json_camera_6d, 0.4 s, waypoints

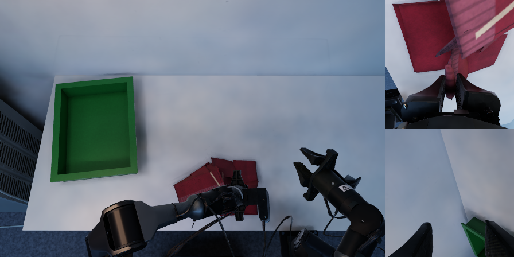R 287 79 806, -34 -51 79, -24 86 46, 37. L 160 204 962, 36 14 92, -3 -99 16, 11. Camera 1063, 0 -36 -93
{"right": {"position": [0.287, 0.079, 0.806], "rotation": [0.910, 0.034, 0.414, -0.239, 0.858, 0.455], "gripper": 0.037}, "left": {"position": [0.160, 0.204, 0.962], "rotation": [-0.931, 0.085, 0.356, -0.030, -0.987, 0.158], "gripper": 0.011}}

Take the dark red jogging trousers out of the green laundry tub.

{"right": {"position": [0.287, 0.079, 0.806], "rotation": [0.910, 0.032, 0.413, -0.237, 0.858, 0.455], "gripper": 0.036}, "left": {"position": [0.157, 0.207, 0.969], "rotation": [-0.940, 0.080, 0.332, -0.025, -0.986, 0.166], "gripper": 0.000}}
